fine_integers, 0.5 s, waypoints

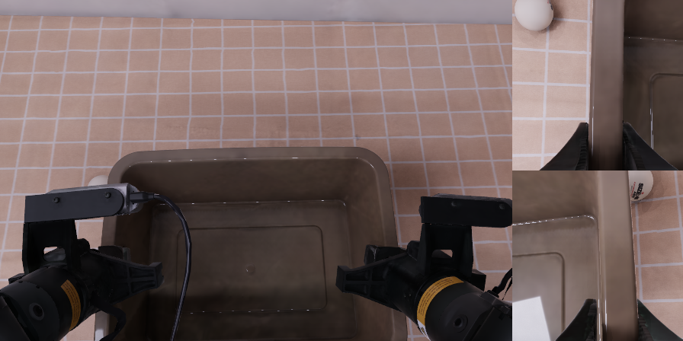R 242 -139 135, 51 20 -84, 5 -98 -20, 14. L 231 145 138, 48 -13 -86, 6 -98 18, 15. Camera 91 -8 709, 40 1 -92, 3 -100 0
24249,-13904,13464,-28267,106,-7854,1429,23067,14532,13830,28814,1506,7374,1485

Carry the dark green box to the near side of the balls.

18635,-14745,8118,-28485,240,-7828,0,17605,14058,8714,28962,1243,7175,0
